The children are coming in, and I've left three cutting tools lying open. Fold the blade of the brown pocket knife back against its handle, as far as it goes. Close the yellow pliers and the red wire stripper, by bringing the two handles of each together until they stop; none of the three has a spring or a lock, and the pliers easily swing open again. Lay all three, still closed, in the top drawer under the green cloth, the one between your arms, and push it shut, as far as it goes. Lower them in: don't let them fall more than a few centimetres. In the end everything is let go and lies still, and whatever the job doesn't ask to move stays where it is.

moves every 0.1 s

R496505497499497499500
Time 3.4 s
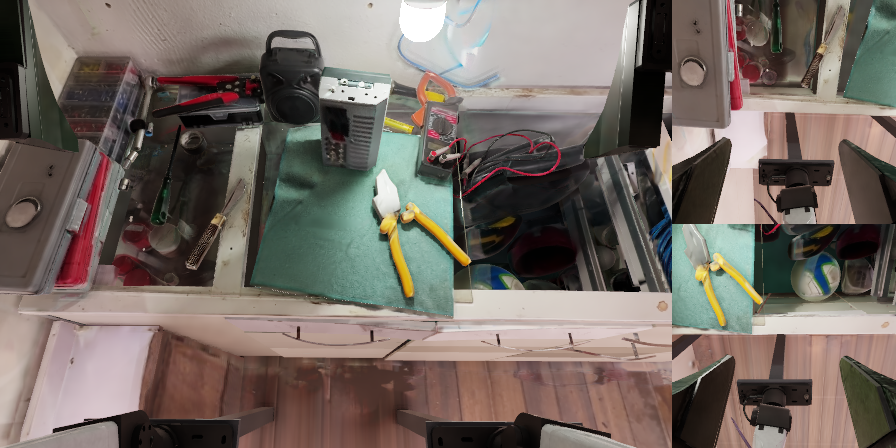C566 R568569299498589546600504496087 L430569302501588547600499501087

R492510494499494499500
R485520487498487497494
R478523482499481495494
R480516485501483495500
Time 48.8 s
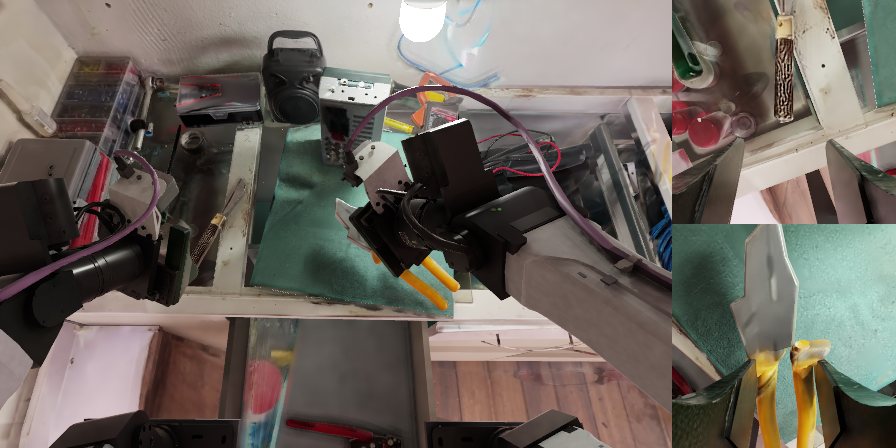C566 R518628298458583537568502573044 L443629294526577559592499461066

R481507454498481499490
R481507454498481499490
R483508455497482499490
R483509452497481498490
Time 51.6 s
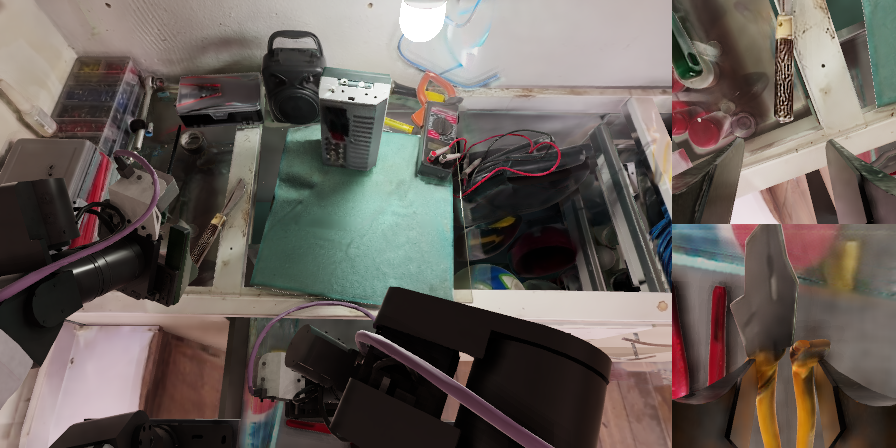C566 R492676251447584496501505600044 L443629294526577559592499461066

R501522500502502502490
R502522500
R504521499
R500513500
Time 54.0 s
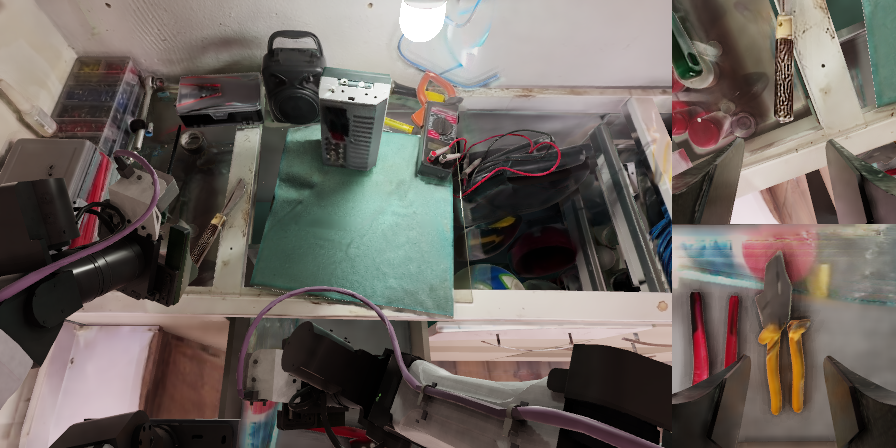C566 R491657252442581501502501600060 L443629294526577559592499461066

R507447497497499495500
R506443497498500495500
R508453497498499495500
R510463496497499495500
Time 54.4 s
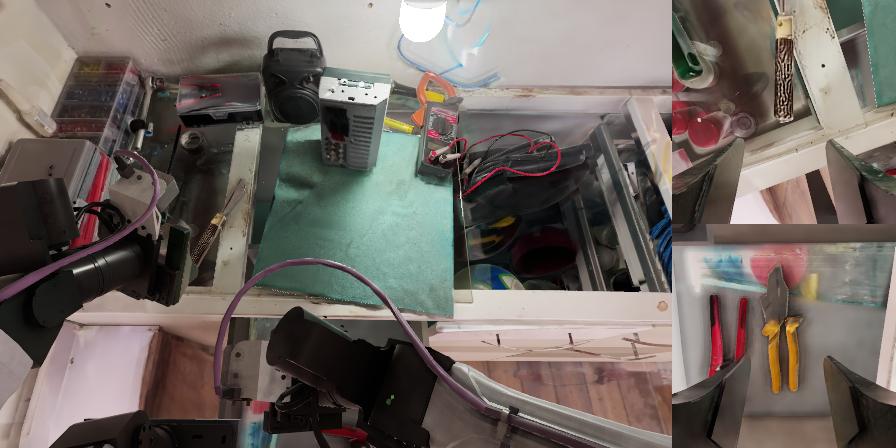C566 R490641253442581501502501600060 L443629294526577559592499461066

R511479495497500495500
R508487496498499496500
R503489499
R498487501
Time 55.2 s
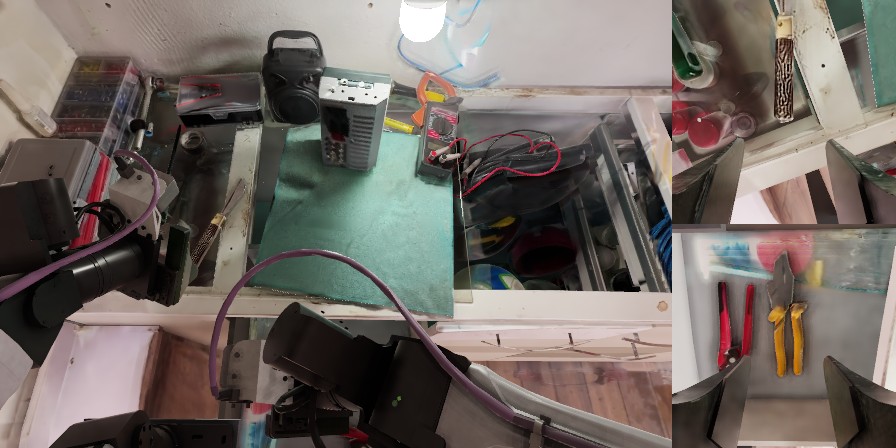C566 R492637251446584499502503600060 L443629294526577559592499461066

R499497500
hold
hold
hold
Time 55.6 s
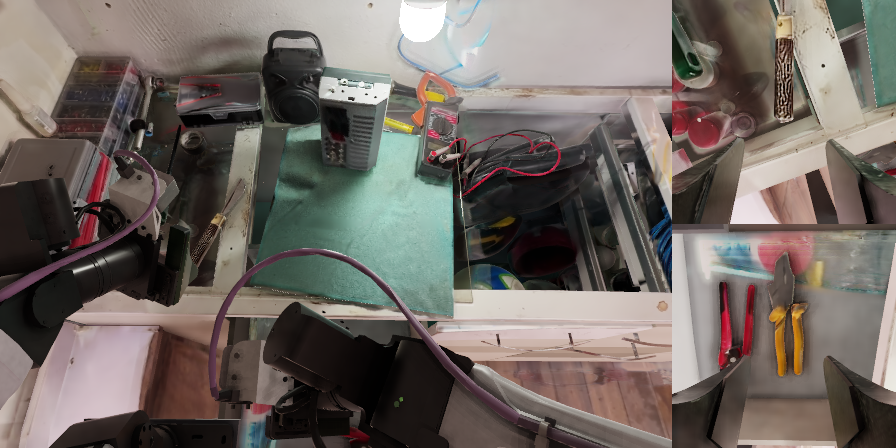C566 R492637251446584498502503600060 L443629294526577559592499461066

hold
hold
hold
hold
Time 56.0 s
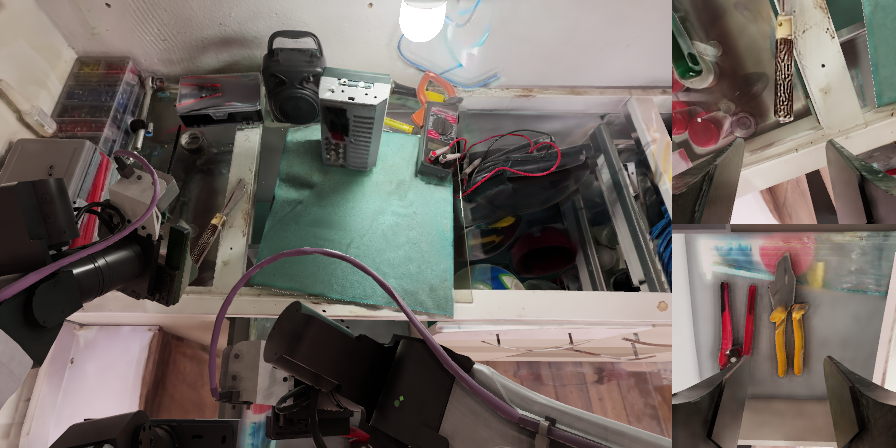C566 R492637251445584498501504600060 L443629294526577559592499461066

hold
L501505505
L503509510
L505516517
L505516523503499502500
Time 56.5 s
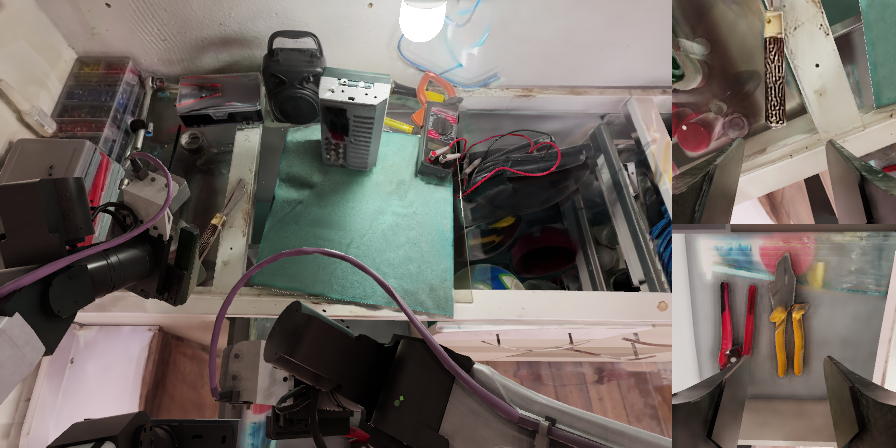C566 R492637251445584498501504600060 L445634295529579554591496458066

L502514526505498502500
L498506523506497503500
L496503522507496503500
L496503520506496503500
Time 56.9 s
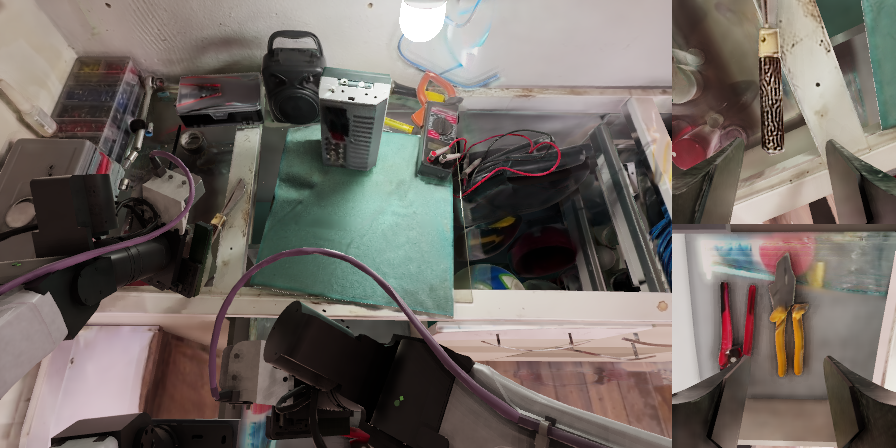C566 R492637251445584498501504600060 L447638299529579554590496457066

L497505518505496502500
L496506517504496502500
L496504516505496502500
L496502515505497503500
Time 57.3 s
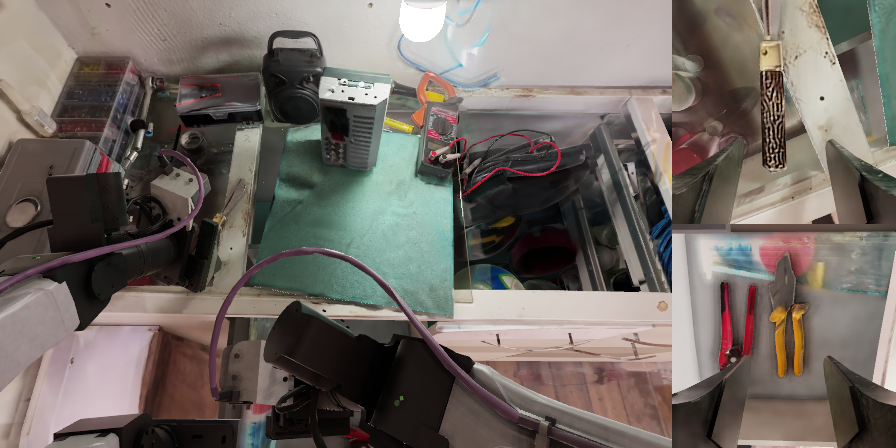C566 R492637251445584498501504600060 L448640301529579554590496457066

L496502514505497503500
L496503514504497502500
L496503513504496502500
L496503510503496502500
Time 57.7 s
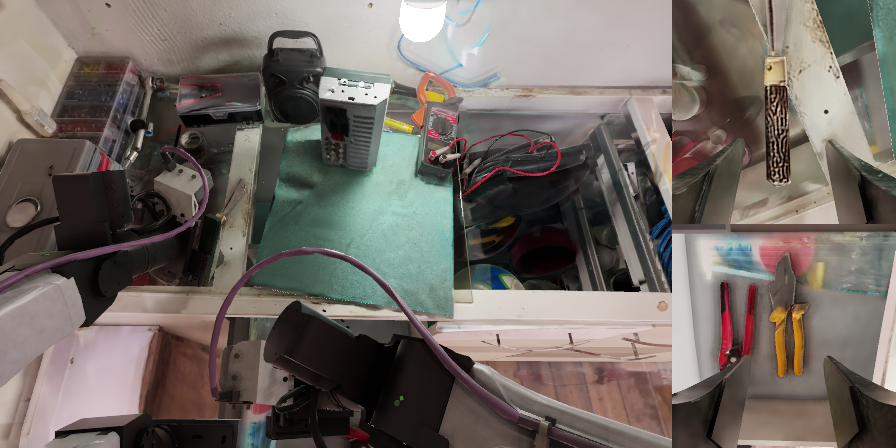C566 R492637251445584498501504600060 L448641304529577557590498457066

L495503506501497502500
L495503504501497502500
L495503503500497502500
L495503502500497502500
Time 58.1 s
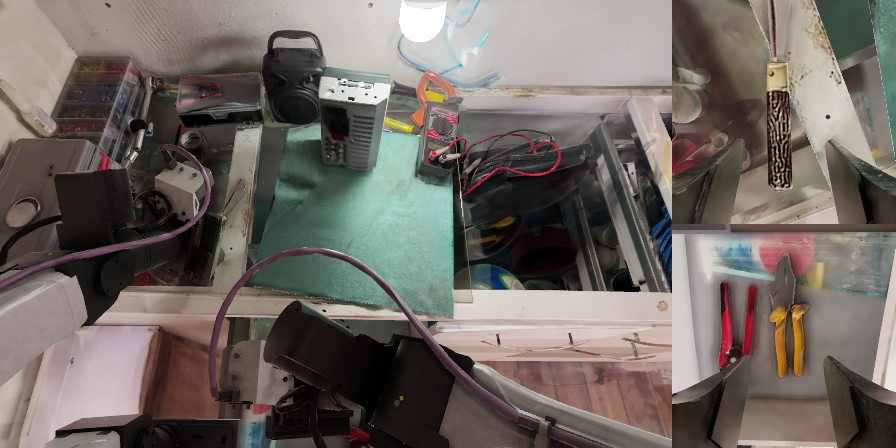C566 R492637251445584498501503600060 L448641305528577558591499458066

L495503501500497502500
L496502500
L497502500
L498502499
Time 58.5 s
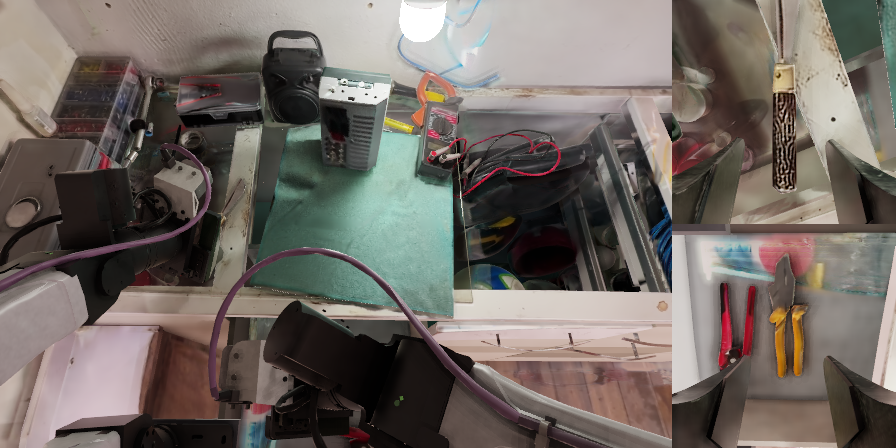C566 R492637251445584498501503600060 L447641305526577559591500459066

L498502499
L499502498
L499502498
L500502498
L500502498
L500502498
L500502498
L500502498
L500502498
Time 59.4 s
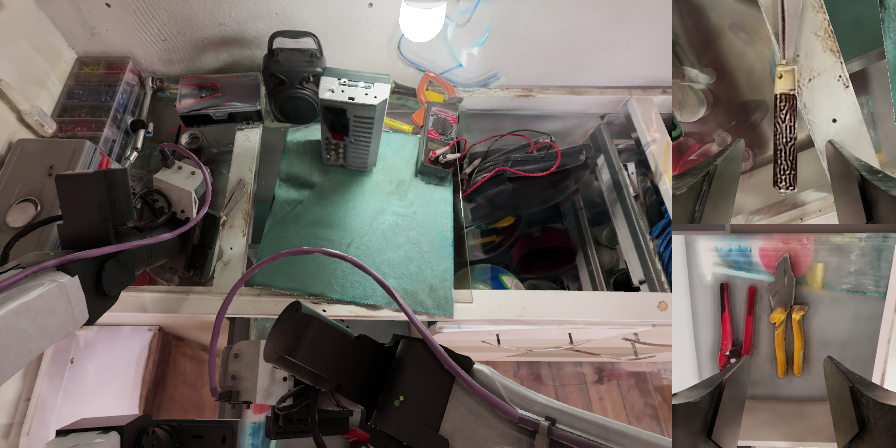C566 R492637251445584498501503600060 L447641305526576559592500460066

R502498502498503499500 L500502498499500500460
R504497505497505498500 L500502498499500500460
R509493510492511497489 L500502497499500500460
R516492511486515494489 L500502497499501500473
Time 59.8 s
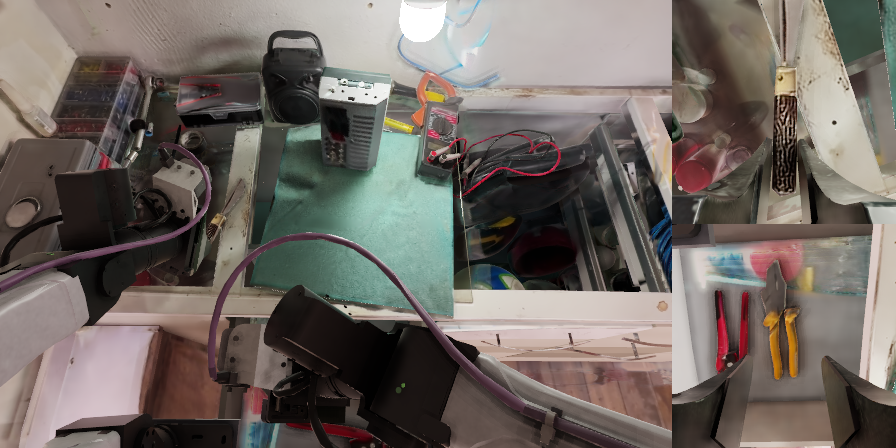C566 R491634256443582501508504600053 L447641306526576560592499460019

R521491511482517493484 L500502497498501500480
R523492508479517492491 L500502497498501501482
R525494504476517492486 L500502497498501501482
R525495501474517493490 L500502497498501501482
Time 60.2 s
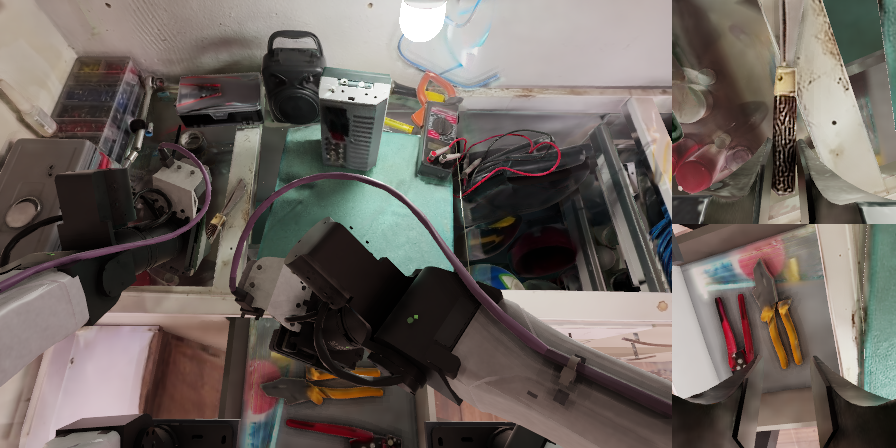C566 R495628265445583501528518594035 L447641306526576560592499460018

R525494500474517495485 L499497496
R524493499473517496491 L499492495
R522491500473517498486 L501483493499506500490
R520491500473516500490 L504475490499510500490
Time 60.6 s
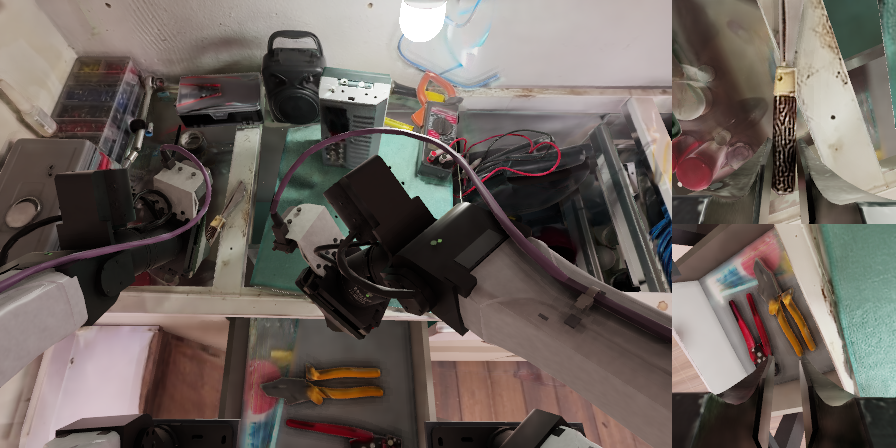C566 R501624272444583497546534582018 L447641304526578557591499458019

R519491500473516502487 L510473490501518500490
R517490499472516503492 L516471493503523498490
R507499495475513504489 L521471498506527497490
R498507491477510504494 L524470501508529496490
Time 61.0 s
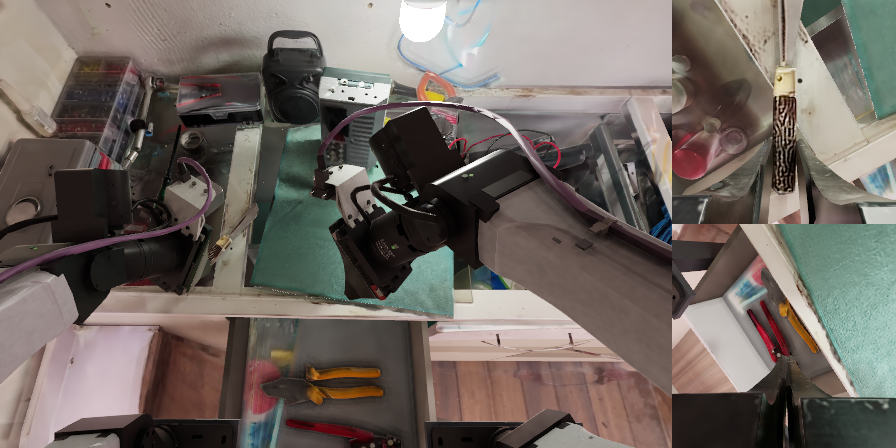C566 R504622279439579494557549565000 L450640296535583544581496442018

R491515483482506503500 L527469502510531495490
R487517483486503502500 L529469502511532495490
R490513484490502501500 L532470502511533494490
R494513482491500500500 L532472501510533493490
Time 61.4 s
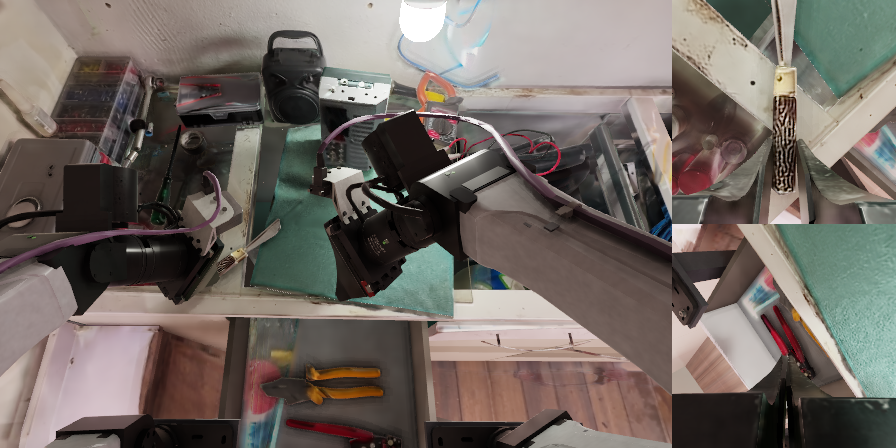C566 R501624279437577491559555559000 L456638292547582533562496422018

R499511481491500499500 L531473501509532493490
R501511481491500499500 L531476499508531493490
R502511481491499499500 L531478497507531493490
R502511480491499499500 L529479496506529493490
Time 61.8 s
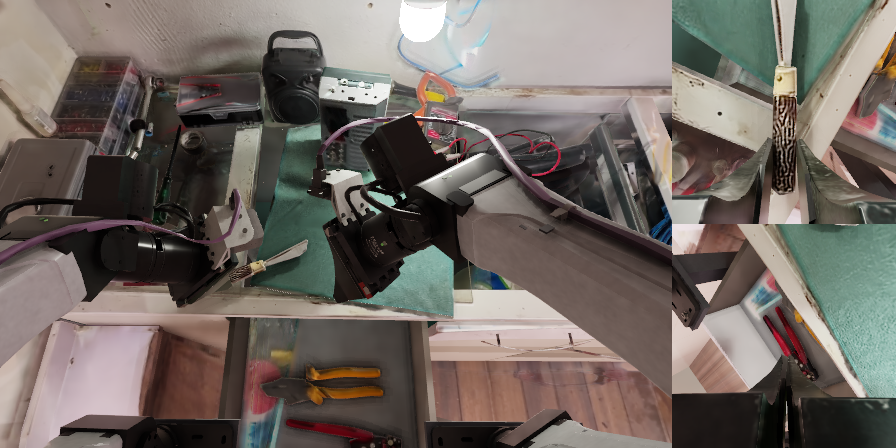C566 R501625278436577490559557557000 L463636289555581518537496407018

R502509483493499498500 L524479501506522492490
R501505488495499499500 L522480502506519492490
R501501494 L521480503506517492490
R502501497 L521481503506516492490
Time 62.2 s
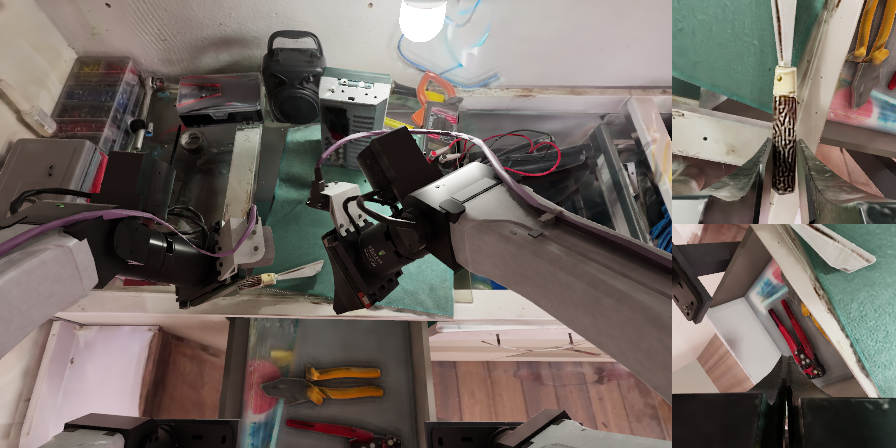C566 R501626275437576486558559556000 L467636287558581508519496402018

R502501498 L520480504506514492490
R502500499 L518481505505511492490
R502500499 L518481505505511493490
R502500499 L518481505504511493490
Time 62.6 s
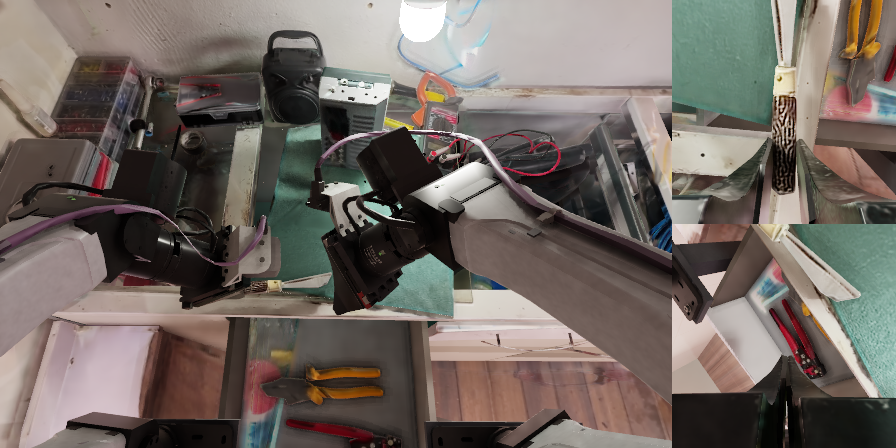C566 R501626275437576486558559556000 L469636285559581501507496400018

R502500499 L518481505504510492490
L516482506504507492490
L514482507504504492490
L513482507504503492490
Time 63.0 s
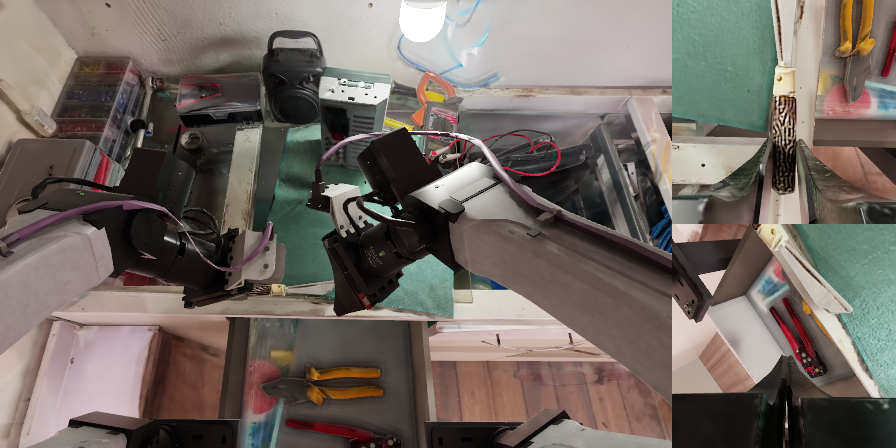C566 R501626275437576485559559555000 L470635285559581498501496400018

L512482508504502492490
L512482508504502492490
L512482508503501492490
L511484507503501493490
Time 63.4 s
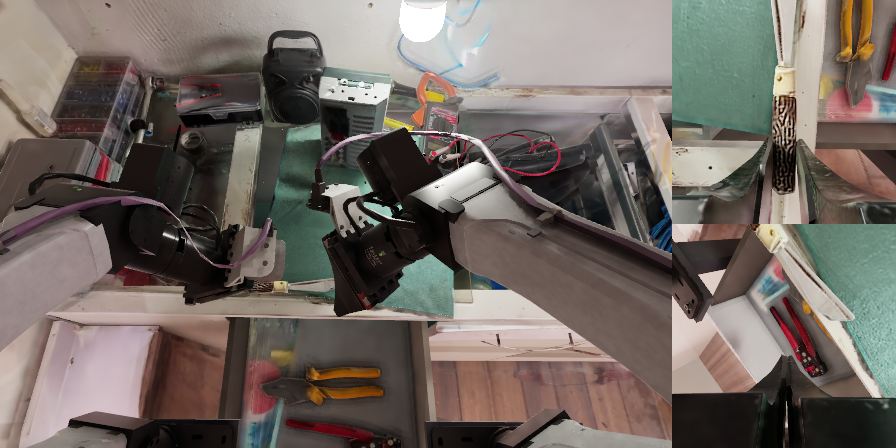C566 R501626275437576485559559555000 L472633286562579498500498400018

L508488505502500495490
L505493501501500497490
L502496500
L501497501
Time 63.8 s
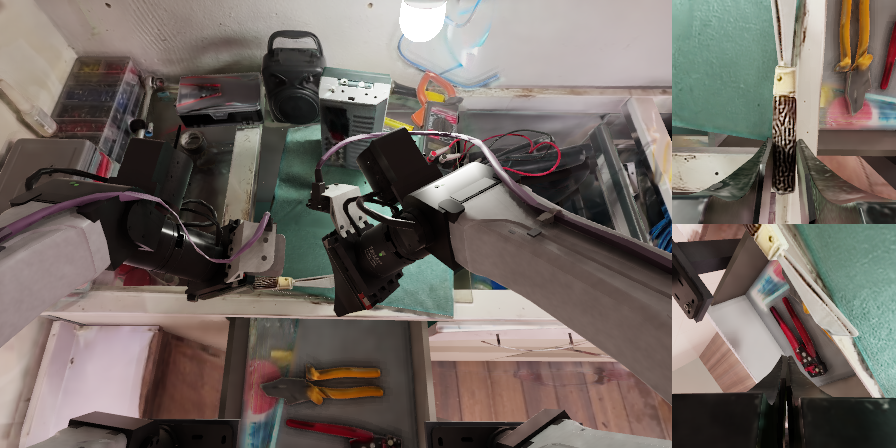C566 R501626275437576485559559555000 L473632286565576498500498400018

L500497501
L499498502
hold
hold
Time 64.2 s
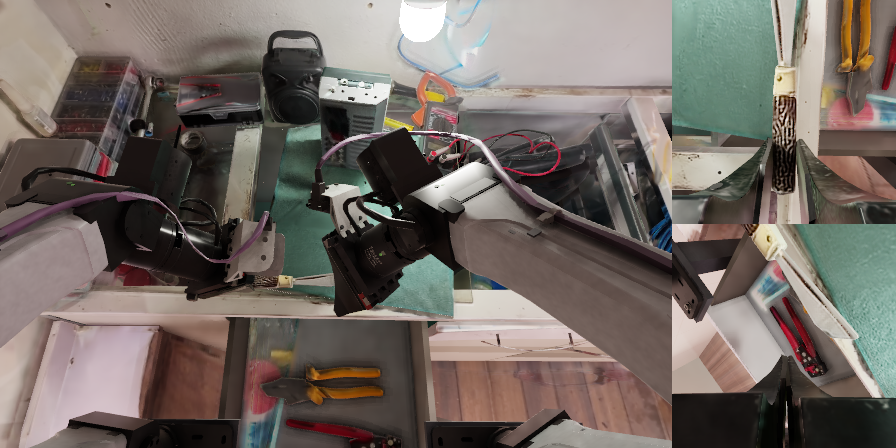C566 R501626275437576485559559555000 L473631287565576499500499400018

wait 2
R497503499
R494507498
R487515498
R479521497
R476522505
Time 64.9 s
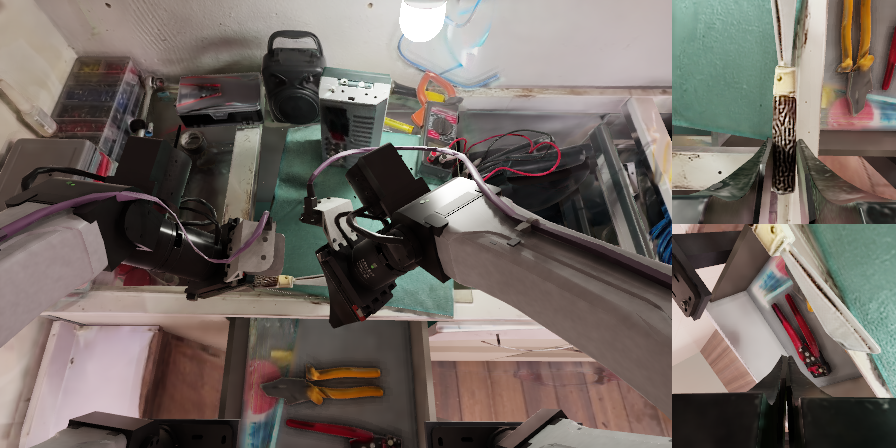C566 R499631271438576481558560555000 L473631287565576499500499400018

R478520514502503500500
R484513529504504501500
R488506539505503501500
R487499549506503502500
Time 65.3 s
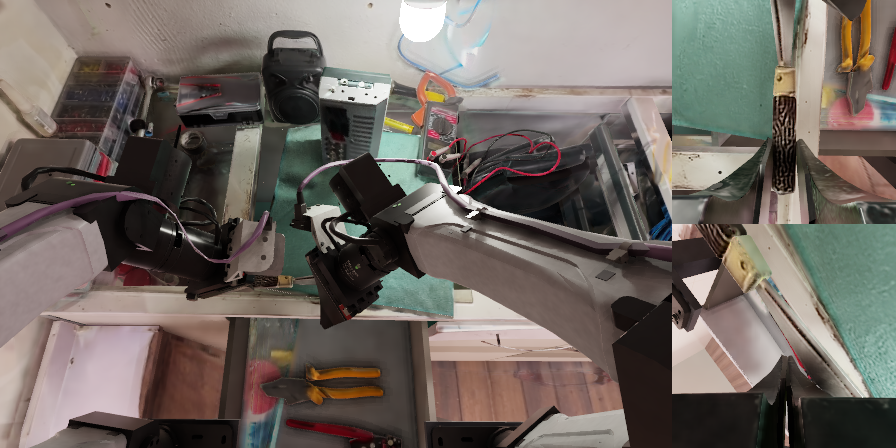C566 R495636274439577480559561553000 L473631287564576499500499400018

R486495556507502502500
R485496554505501502500
R483498550504500501500
R476498544503500501500
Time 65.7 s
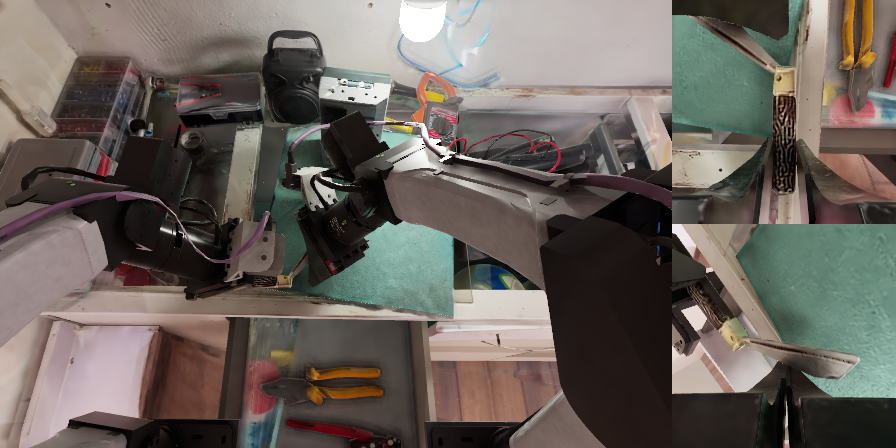C566 R490636289438576483559560554000 L473631287564577499500500400018

R470498538 L502500499
R463497528
R458498520
R457497511
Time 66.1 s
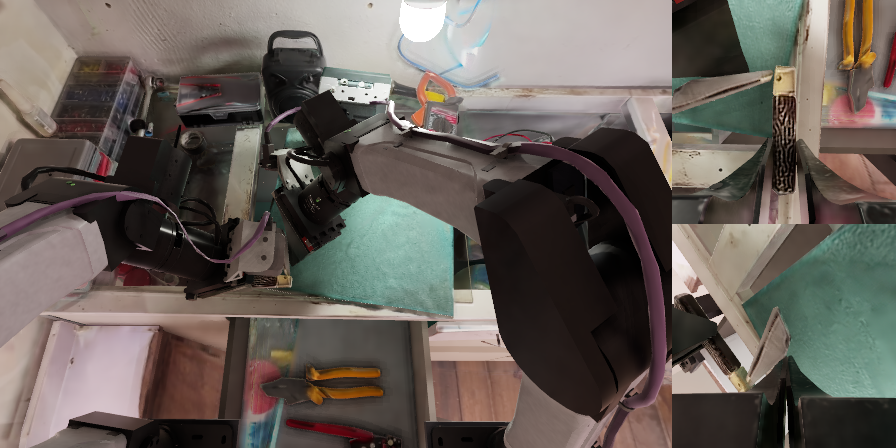C566 R482636296438576482558560555000 L473631287564577499500500400018

R459497508
R467497508502503500500
R473497509502503501500
R480497510503503501500
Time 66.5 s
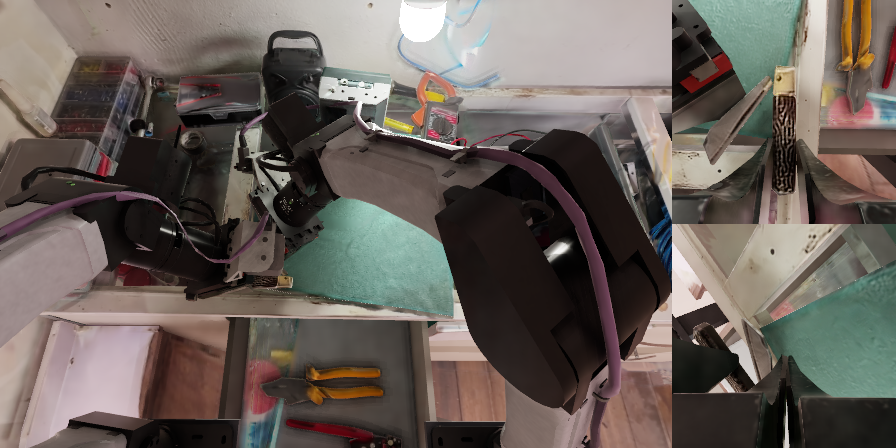C566 R475637295440578482560559555000 L473631287564577499500499400018

R483496510503503502500
R489489511503502503500
R494483512503502503500
R505473512504502503500
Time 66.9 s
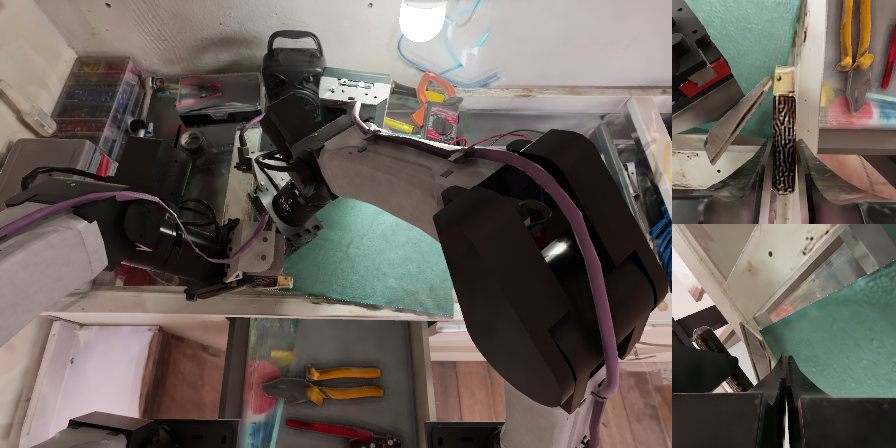C566 R475637295440578482561559554000 L473631286564576499500499400018

R516464513504503502500
R520459512505502502500
R528459509507504501500 L499501501
R533464503509505499500 L498501501
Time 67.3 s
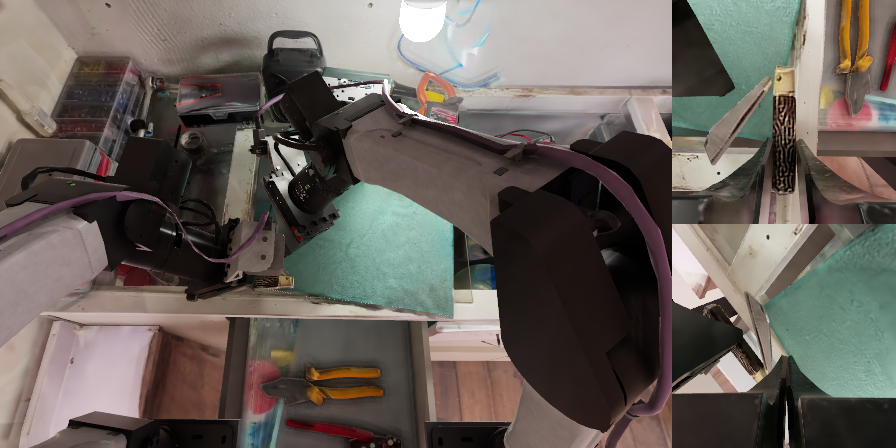C566 R482628297439578486562558553000 L474631286565576499500499400018

R539471497509506496500 L498501501
R532482498507505495500 L498501501
R533486499507506494500 L502501504
R537489499507506493500 L506501507
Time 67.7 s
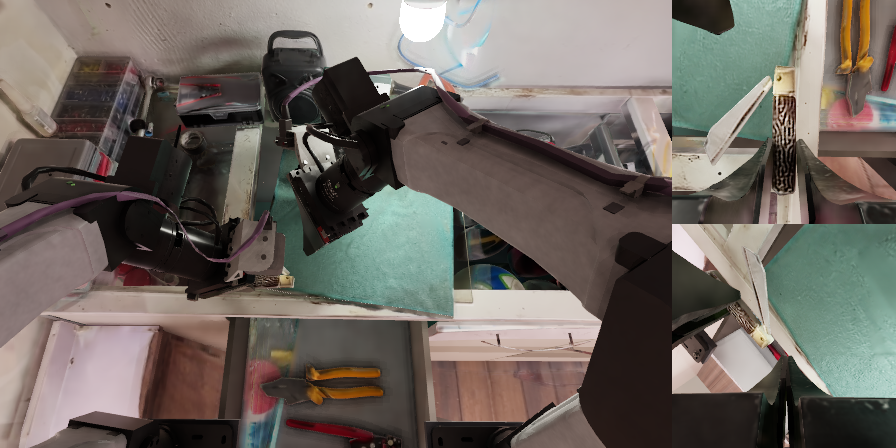C566 R492623295441581493566553552000 L474631287565576499499499400018

R545488495507508491500 L509500510
R536486499508507493500 L506501510
R536485500508507493500 L511500517
R539487498508507492500 L517499523
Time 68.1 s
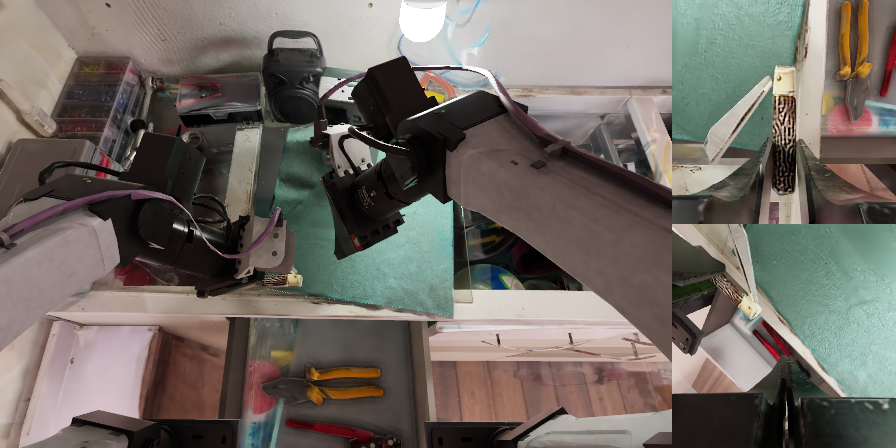C566 R502619292445584501573547550000 L478631288565576497498498400018

R546488496508508490500 L523498528
R538489497507506491500 L517499525
R537488497507506491500 L513504522501497502490
R540489496506507490500 L510508520501497503490
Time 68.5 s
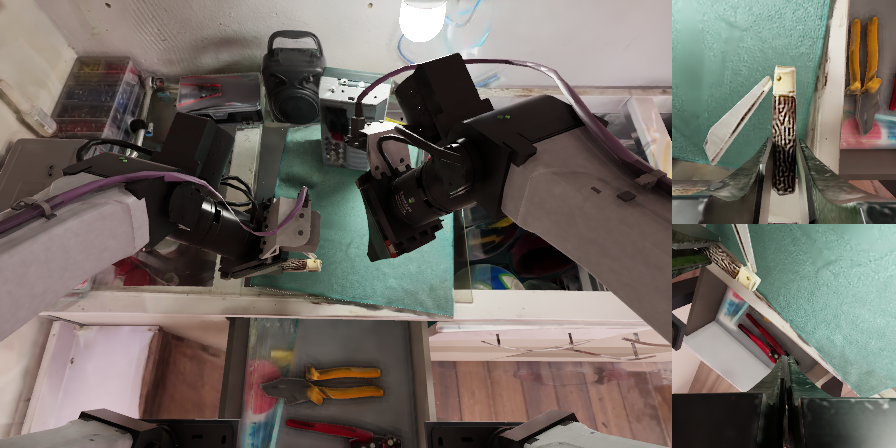C566 R513616291451587509579539547000 L484630293566575497498498400018

R548488493506508489500 L512511521501498503490
R539489496506507491500 L509509519502498502490
R539489495506506491500 L505510517503498502490
R542490494505506490500 L501512513503498502490
